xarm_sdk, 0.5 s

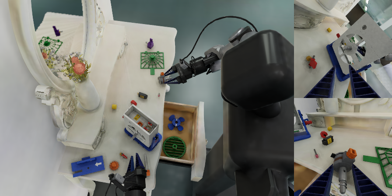R 290 -413 24, 89 41 -20, 42 -91 2, 42. L 377 52 91, 23 -96 -14, -64 -26 73, 31. Camera 280 334 1124, 7 -49 -87, -99 -14 0
right.set_servo_cartesian([290.3, -413.5, 23.8, 174.4, -78.4, 30.4])
right.set_gripper_position(343)
left.set_servo_cartesian([376.8, 52.2, 90.7, 101.2, -42.3, 6.1])
left.set_gripper_position(257)

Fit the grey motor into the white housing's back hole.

right.set_servo_cartesian([289.4, -412.3, 43.9, 174.2, -78.2, 30.8])
right.set_gripper_position(0)
left.set_servo_cartesian([376.9, 52.2, 90.7, 101.1, -42.3, 6.2])
left.set_gripper_position(261)
